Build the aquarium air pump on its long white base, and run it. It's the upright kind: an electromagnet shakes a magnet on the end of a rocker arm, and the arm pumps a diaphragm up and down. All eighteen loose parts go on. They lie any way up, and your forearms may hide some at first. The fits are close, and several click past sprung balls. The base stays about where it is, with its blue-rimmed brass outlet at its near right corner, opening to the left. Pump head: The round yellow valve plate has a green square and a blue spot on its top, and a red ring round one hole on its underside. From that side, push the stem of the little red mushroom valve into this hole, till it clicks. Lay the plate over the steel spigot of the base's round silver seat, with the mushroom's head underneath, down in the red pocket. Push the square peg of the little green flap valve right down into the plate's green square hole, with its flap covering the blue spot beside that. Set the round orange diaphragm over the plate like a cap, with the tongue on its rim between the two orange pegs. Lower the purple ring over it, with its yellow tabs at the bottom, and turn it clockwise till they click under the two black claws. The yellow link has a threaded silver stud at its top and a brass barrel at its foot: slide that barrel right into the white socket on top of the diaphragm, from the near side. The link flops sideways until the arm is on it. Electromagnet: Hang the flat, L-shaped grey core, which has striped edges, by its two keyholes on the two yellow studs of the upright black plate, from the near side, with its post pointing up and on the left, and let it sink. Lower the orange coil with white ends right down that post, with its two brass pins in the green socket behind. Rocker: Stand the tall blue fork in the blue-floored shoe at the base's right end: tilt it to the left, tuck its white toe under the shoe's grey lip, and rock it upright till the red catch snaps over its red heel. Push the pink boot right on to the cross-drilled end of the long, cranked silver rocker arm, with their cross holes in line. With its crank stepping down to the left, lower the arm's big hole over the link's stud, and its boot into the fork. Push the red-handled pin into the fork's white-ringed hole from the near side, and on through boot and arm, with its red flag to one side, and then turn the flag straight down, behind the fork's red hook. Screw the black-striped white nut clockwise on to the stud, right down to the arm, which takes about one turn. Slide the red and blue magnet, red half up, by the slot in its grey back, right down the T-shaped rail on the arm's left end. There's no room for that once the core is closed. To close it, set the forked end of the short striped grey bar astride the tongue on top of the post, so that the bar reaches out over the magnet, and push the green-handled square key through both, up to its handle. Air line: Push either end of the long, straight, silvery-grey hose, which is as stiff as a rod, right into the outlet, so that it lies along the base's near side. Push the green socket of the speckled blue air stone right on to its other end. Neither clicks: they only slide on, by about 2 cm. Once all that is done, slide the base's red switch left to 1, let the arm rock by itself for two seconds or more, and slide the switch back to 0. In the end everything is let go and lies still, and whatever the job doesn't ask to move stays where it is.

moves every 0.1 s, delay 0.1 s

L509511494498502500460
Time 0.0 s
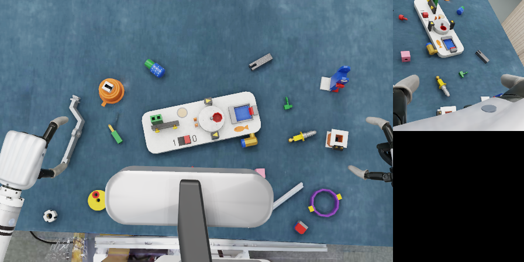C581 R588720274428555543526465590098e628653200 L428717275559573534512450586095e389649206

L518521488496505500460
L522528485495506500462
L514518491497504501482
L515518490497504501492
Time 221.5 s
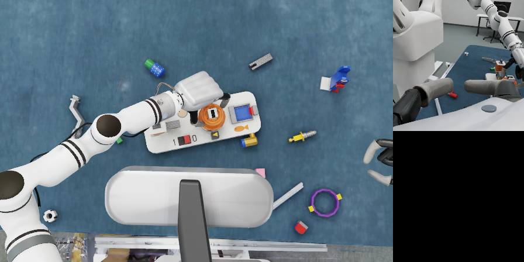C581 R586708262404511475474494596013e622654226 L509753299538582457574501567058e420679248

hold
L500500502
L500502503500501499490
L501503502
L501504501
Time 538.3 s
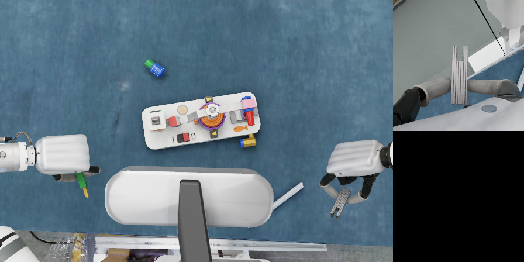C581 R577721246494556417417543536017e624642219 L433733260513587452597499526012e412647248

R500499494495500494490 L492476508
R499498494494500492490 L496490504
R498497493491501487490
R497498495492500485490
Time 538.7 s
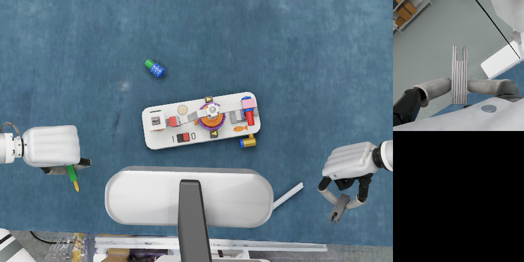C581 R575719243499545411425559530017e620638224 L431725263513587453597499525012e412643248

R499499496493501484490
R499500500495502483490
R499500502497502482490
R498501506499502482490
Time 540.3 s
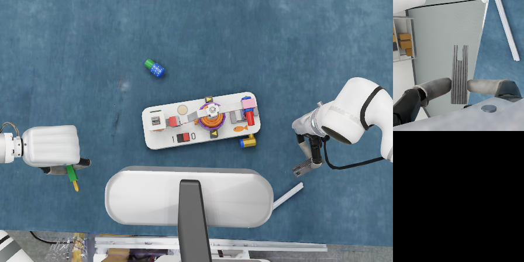C581 R561719266505561421494579561017e589620247 L430725263513587453597500525012e411643247

R480500520511501499490
R480501518510501500490
R477502520512502500490
R476502519511500501490
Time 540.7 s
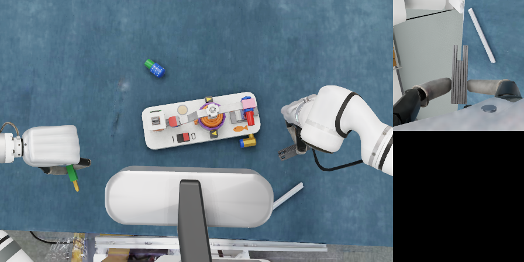C581 R553719274502573432498568573017e584619248 L431725263513587453597499525012e411643247

R476503517511500502490
R473505518512502503490
R473505516511500503490
R473506514510499504490
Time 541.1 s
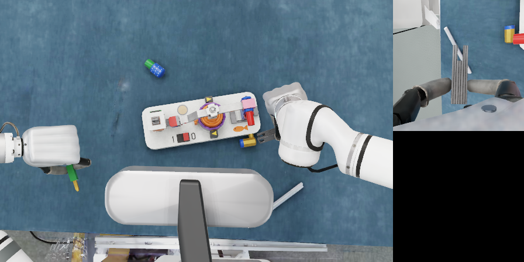C581 R542720283497583445499555584017e577618250 L431725263513587453597499525012e411643247

R471507514510500505490
R470507513510499505490
R470508511509499505490
R468510510509499506490
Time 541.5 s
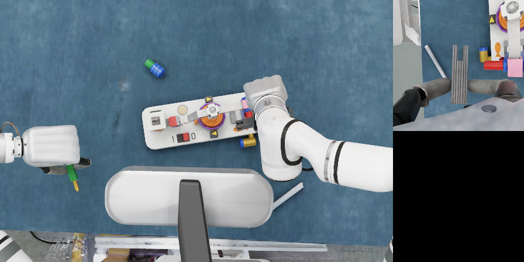C581 R529723290488591460497540591017e570621253 L430725263513587453597499525012e411643247

R468511509509499506490
R469512507509498506490e486520510
R468513505509498507490e488524511
R467514504508498508490
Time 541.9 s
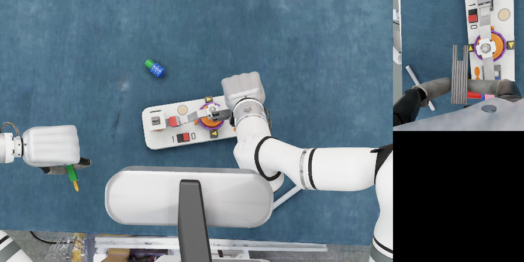C581 R517726294480594471494528596017e565626256 L430725263513587453597499525012e411643247

R467515501507497508490
R467516500507497508490
R468517499506498508490
R467518499506498509490
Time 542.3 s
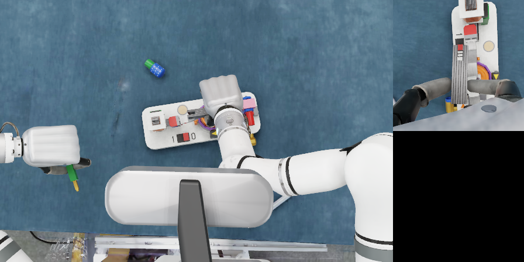C581 R504732295468593480490517598017e559636259 L430725263513587453597499525012e411643247

R469516500506498509490e490535505
R475515498505498507490e492533503
R482510499503499505490
R485508499503498504490
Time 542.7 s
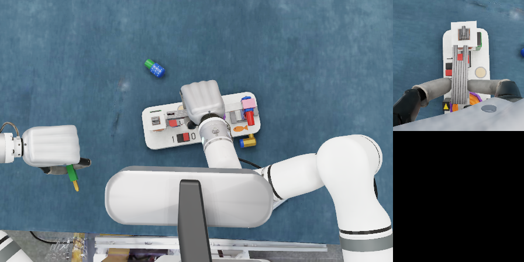C581 R493737295458590487486508599017e555648261 L430725263513587453597499525012e411643247

R487507500503499504490
R489507499502499503490
R491505500502500502490
R492504501502500502490
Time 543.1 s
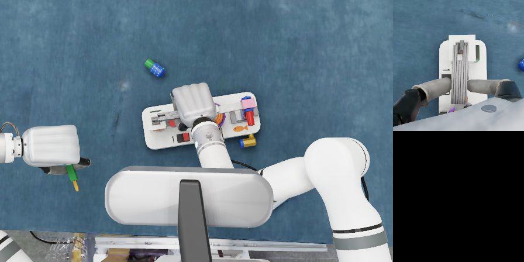C581 R487740295454588490485504599017e552653261 L430725263513587453597499525012e411643247

R492504500
R493504500502499502490
R493504499502499503490e500512499
R494504499
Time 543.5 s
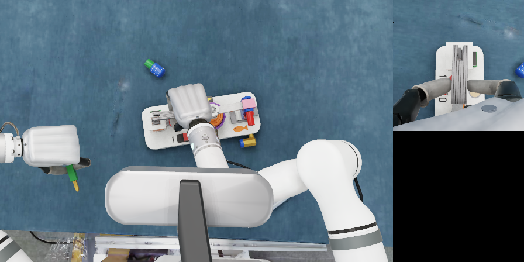C581 R485741295451587491484501599017e551656261 L430725263513587453597499525012e411643247

R496502500
R498500500
hold
hold
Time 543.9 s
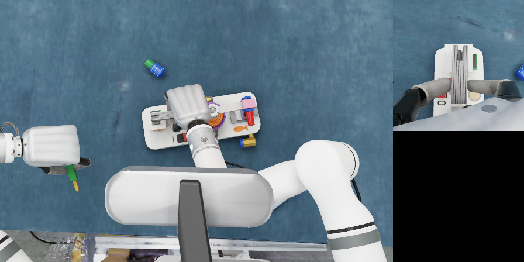C581 R484742295451587492484500599017e551658260 L430725263513587453597499525012e411643247

R500503500500498500490
R500505500500496501490
R501507500
R501506501
R500505500
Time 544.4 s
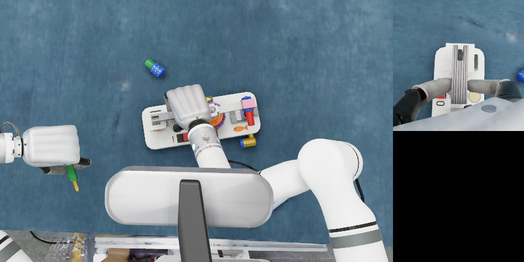C581 R484744295450586490481500598017e552659261 L430725263513587453597499525012e411643247

R500505499
R500505500
R500505500
R500503500
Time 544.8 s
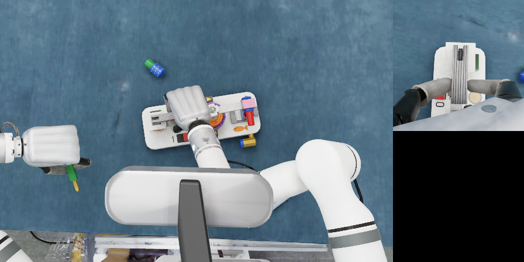C581 R484745295450586490481500598017e552660260 L430725263513587453597499525012e411643247

hold
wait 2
R500503500
R500505500
R499506499
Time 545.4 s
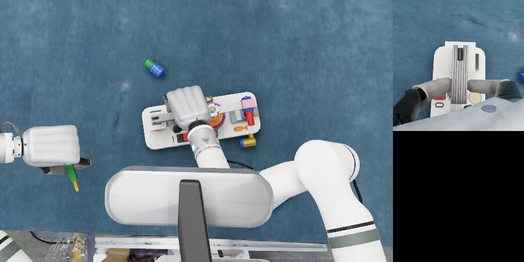C581 R483746295450586490481500598017e552661260 L430725263513587453597499525012e411643247

R498505500
R499505499
R500505499
R500503499
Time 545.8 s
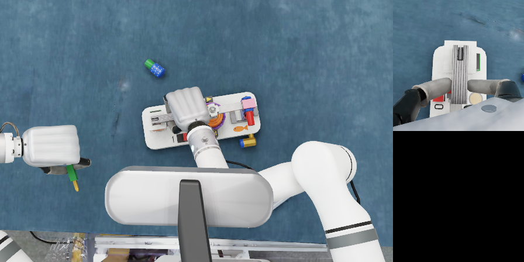C581 R483748295450586490481500598017e551662260 L430725263513587453597499525012e411643247

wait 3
R500501499
R500502499
R500502499
R501502499
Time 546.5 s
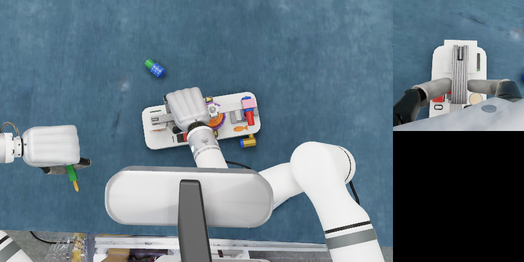C581 R483749295450586490481500598017e551663260 L430725263513587453597499525012e411643247

R501502499
R501501498
R501501498
R501501499
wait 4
L504502501494495499492
L508504503489489498492
L510507504488487497492
L511507503487487497492
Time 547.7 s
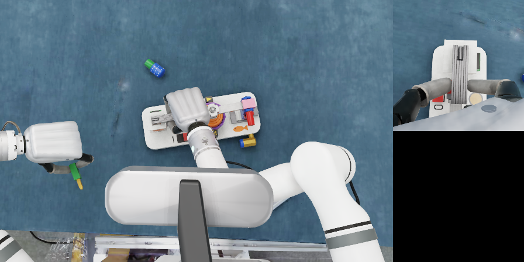C581 R483749295450586490481500598017e551663260 L433726264520582446594501535012e411644247

L510507503487487497492
L510506503487487497492
L510506503487486497492
L510507502487486497492
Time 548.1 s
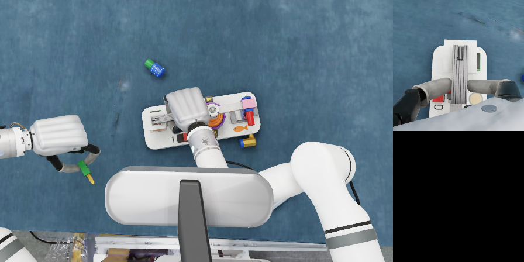C581 R483749295450586490481500598017e551663260 L437728265534569436585506552012e411646248

L510507503487487497492
L511507503486487497492
L511506503487487497492
L510506502487487497492
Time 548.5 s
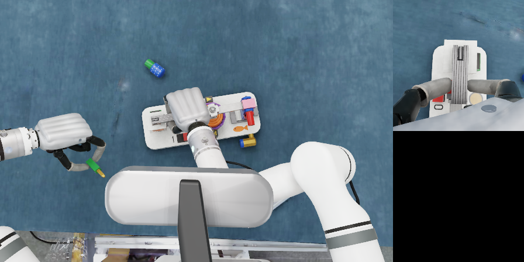C581 R483749295450586490481500598017e551663260 L441730266552553433572515567012e412648249

L510506502486487497492
L511507503486487497492
L511507503487486497492
L510507502487486498492
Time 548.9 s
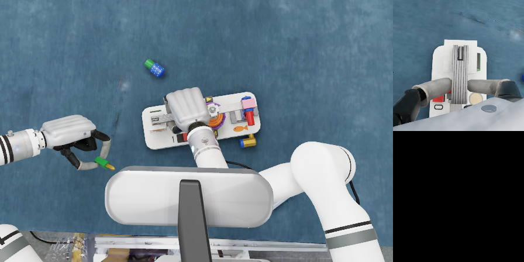C581 R483749295450586490481500598017e551663260 L445732267565539435561525575012e413648250

L510506502487487497492
L510506503487487497492
L511507502486487497492
L511507502486487497492
